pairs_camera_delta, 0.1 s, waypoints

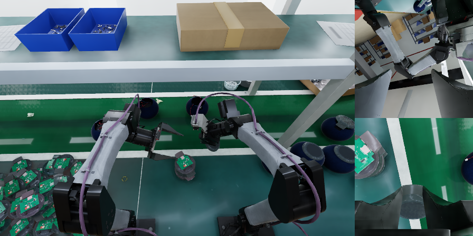R 116 92 772, -65 25 71, 16 -87 46, 38. L -3 96 580, 91 30 28, 25 -95 20, 76. Camera 799, 0 -63 -77

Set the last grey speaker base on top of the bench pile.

R: position x=+10 y=-10 z=-44 rotation rx=+6.1 ry=-7.1 rz=+2.6 grip=-15 | L: position x=+0 y=+1 z=+0 rotation rx=+0.3 ry=+0.0 rz=-0.1 grip=+1
